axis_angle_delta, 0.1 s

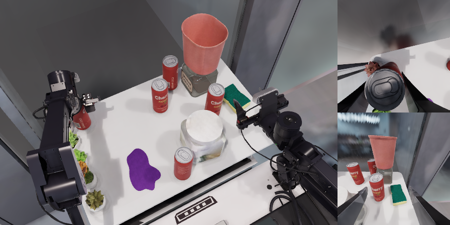R 244 -304 186, 99 -7 -14, -6 -100 6, 87. L 506 189 128, 48 -10 -87, -21 -98 -1, 57. Camera -153 191 1035, 47 -25 -85, -47 -88 0

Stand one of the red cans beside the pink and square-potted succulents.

left position: 0.3 -0.2 -0.3; rotation: -0.39 -0.82 -0.42 1.2; gripper: 1.6
